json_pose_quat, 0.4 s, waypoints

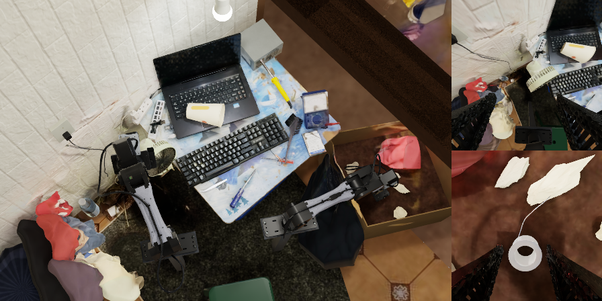R 146 -713 28, 10 -33 -94, -95 -30 0, 67. L 269 275 710, 53 2 -85, 1 -100 -2, 93. Camera -355 84 2518, 31 -6 -95, -19 -98 0
{"right": {"position": [0.146, -0.713, 0.028], "rotation": [0.102, 0.793, -0.584, 0.142], "gripper": 0.067}, "left": {"position": [0.269, 0.275, 0.710], "rotation": [0.010, -0.962, -0.004, -0.274], "gripper": 0.093}}

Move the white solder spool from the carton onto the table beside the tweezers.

{"right": {"position": [0.138, -0.703, 0.006], "rotation": [0.100, 0.789, -0.595, 0.120], "gripper": 0.068}, "left": {"gripper": 0.094}}
